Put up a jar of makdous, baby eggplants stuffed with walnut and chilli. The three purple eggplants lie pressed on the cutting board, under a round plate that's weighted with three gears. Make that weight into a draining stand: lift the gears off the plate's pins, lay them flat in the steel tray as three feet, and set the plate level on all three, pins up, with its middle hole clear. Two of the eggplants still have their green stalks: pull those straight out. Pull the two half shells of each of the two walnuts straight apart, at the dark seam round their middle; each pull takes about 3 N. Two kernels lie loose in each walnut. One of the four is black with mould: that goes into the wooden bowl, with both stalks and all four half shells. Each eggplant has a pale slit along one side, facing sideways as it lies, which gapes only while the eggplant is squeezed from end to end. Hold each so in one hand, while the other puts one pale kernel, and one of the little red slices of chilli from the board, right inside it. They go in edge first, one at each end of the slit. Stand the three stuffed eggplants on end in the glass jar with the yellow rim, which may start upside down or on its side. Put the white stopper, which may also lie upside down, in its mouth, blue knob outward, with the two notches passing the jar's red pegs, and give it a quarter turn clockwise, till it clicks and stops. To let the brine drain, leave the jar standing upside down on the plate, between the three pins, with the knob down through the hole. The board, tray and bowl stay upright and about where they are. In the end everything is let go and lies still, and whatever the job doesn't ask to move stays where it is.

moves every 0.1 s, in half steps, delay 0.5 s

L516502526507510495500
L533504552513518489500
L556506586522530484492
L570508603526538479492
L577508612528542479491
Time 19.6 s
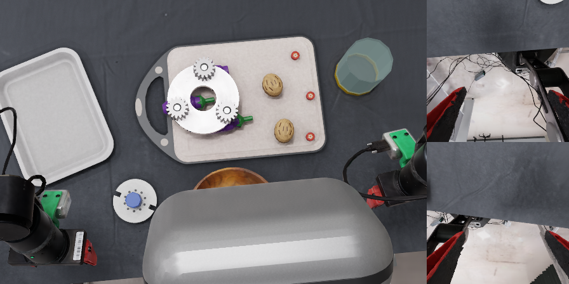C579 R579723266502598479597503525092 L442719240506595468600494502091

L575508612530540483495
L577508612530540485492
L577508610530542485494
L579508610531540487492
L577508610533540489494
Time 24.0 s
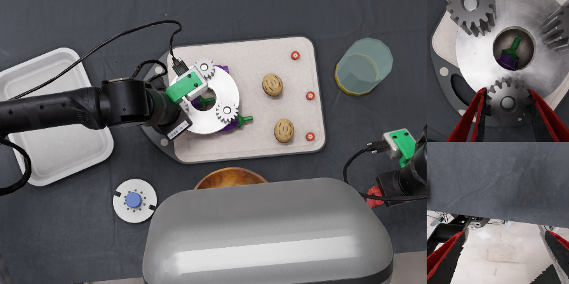C579 R579723266502598479597503525092 L485744310527594519559500419042

L385510525
L351534523500494502490
L343538522498492502490
L347538521498492500490
L349536523500492500490
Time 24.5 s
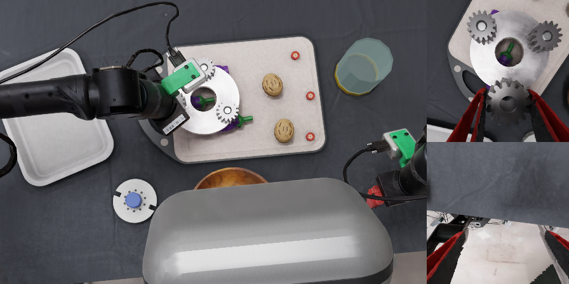C579 R579723266502598479597503525092 L483732310528594519557499418042

L349536521500492500490
L351534519500492500490
L365536519500492502490
L380538516500492502490
L431546509
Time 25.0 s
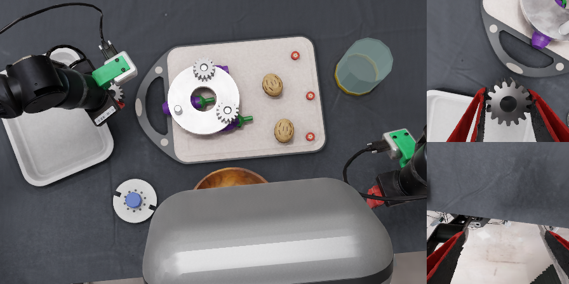C579 R579723266502598479597503525092 L452739315528594518556500417042

L470552503
L494544497
L506532501
L506512505502502498514
L501502506502502500513
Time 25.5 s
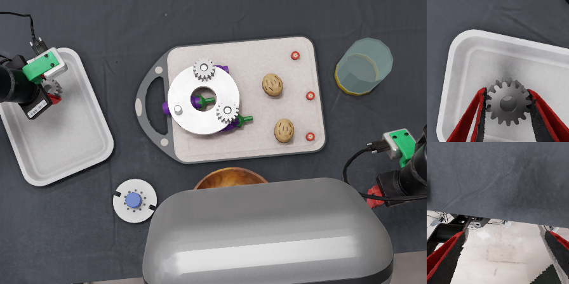C579 R579723266502598479597503525092 L421749320527594519558500418042

L498498504500500500509
hold
hold
hold
hold
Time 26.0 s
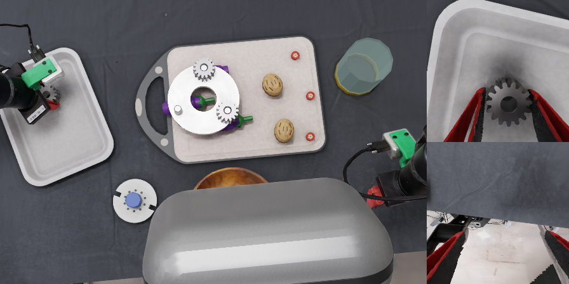C579 R579723266502598479597503525092 L420757319528594519558499419049

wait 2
L502472500
L506446503
L549440509502504500500
L583452510502508500500
L621462512502514500500
L643464516500516500500
L649464519500518500500
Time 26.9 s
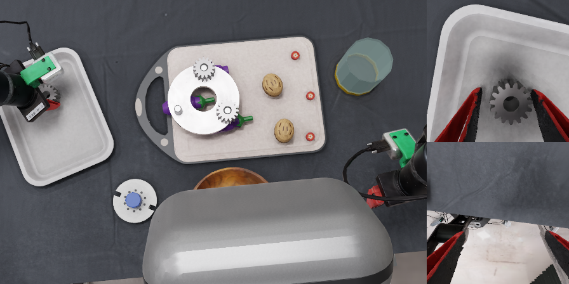C579 R579723266502598479597503525092 L421754320528594519558499419054

L649464519502518500500
L649464517502518498500
L649464517502516498500
L647464517502516500505
L649464517502518500505
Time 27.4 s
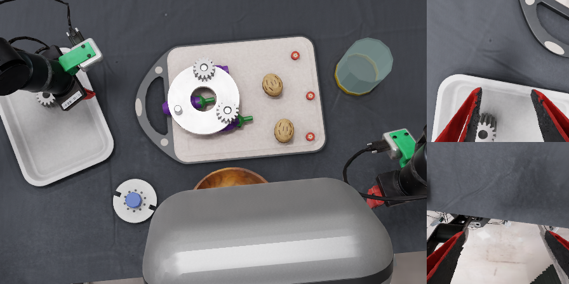C579 R579723266502598479597503525092 L443743323529594517554499416054

L635466516500514500500
L621470512500512500500
L580492506500508500500
L546514503
L514526499
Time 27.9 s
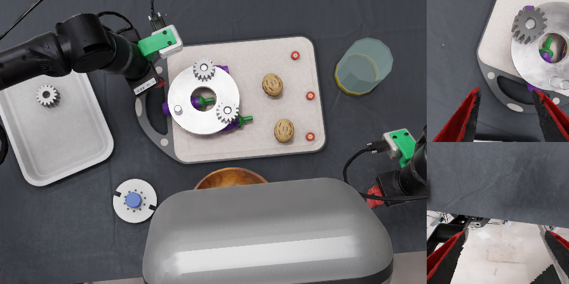C579 R579723266502598479597503525092 L478735327531594514542499409057

L502528498
L500518498
L500508498
L500504500
hold
